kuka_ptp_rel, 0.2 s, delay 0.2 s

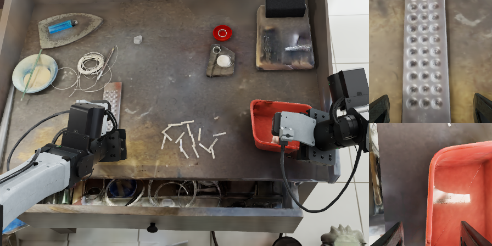R joints 11 97 62 -37 -27 -72, 336 -169 78, 19 49 -85, 98 -9 17, 50. L joints -13 92 43 -7 -9 -13, 362 252 32, 55 3 -83, 4 -100 0, 75. Camera -1 -23 859, 44 10 -89, 4 -100 -9

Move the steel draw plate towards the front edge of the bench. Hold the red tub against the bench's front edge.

R: PTP_REL {A1 0.56, A2 1.50, A3 -0.28, A4 1.62, A5 0.01, A6 0.52}
L: PTP_REL {A1 -0.08, A2 1.24, A3 0.13, A4 1.10, A5 -0.04, A6 -0.06}
L: GRIP(74.2)
